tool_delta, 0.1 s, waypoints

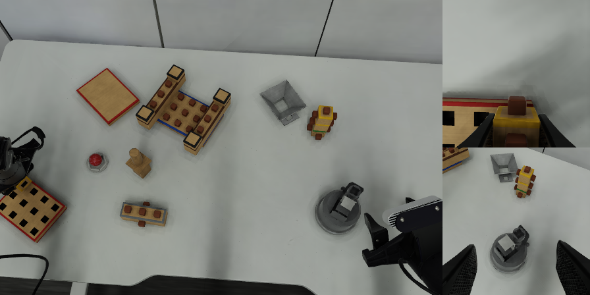R 264 668 180, -16 65 74, 95 -11 31, 63. L -443 896 320, -21 97 14, 58 1 82, 31. Camera 943, 0 92 40, 100 0 0

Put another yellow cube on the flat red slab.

R499500500500500500499 L497500504500499500469
